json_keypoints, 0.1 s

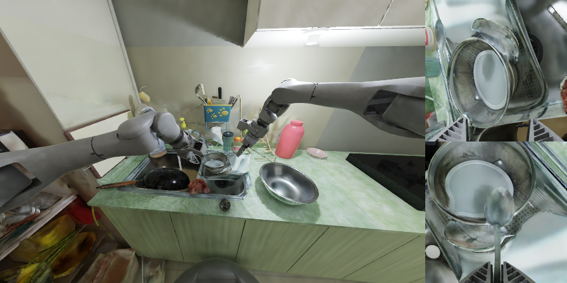R 623 -136 136, 25 30 -92, 76 -65 0, 8. L 560 93 168, 56 -27 -79, -71 34 -62, 55. Base. Camera 43 27 554, 87 -1 -49, -1 -100 0
{"right": {"points": [592.9, -171.1, 246.5, 612.1, -126.6, 135.8, 633.2, -144.5, 135.8]}, "left": {"points": [493.6, 125.8, 262.2, 534.1, 106.2, 144.8, 586.9, 80.5, 191.1]}, "base": [0.0, 0.0, 0.000]}

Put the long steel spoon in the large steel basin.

{"right": {"points": [572.5, -205.3, 272.6, 594.3, -163.1, 161.9, 609.8, -175.9, 161.9]}, "left": {"points": [493.6, 125.8, 262.1, 534.3, 106.1, 144.9, 586.7, 80.6, 190.8]}, "base": [-0.2, 0.0, 0.000]}
